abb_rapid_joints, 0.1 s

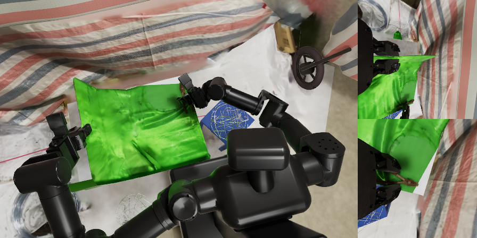R joints -49 -5 61 -72 -87 50 -55, 491 88 12, 42 17 -89, 37 -93 -1, 39. L joints 71 69 100 -110 96 78 3, 349 563 315, 56 1 -83, 2 -100 0, 9. Camera 78 220 1216, 23 -6 -97, -24 -97 0
T_ROB_R: MoveAbsJ [-49.1,-5.2,60.8,-71.8,-87.2,50.4,-55.3], vmax, fine, tool0;
T_ROB_R: g_MoveTo 38.9;
T_ROB_L: MoveAbsJ [71.0,68.8,100.0,-110.4,95.7,78.1,2.6], vmax, fine, tool0;
T_ROB_L: g_MoveTo 9.0;

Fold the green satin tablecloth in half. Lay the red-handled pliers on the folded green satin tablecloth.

T_ROB_R: MoveAbsJ [-51.3,-6.3,65.2,-71.4,-90.8,47.7,-55.3], vmax, fine, tool0;
T_ROB_R: g_MoveTo 0.0;
T_ROB_L: MoveAbsJ [71.7,70.5,103.9,-114.7,123.8,78.0,29.6], vmax, fine, tool0;
T_ROB_L: g_MoveTo 0.0;
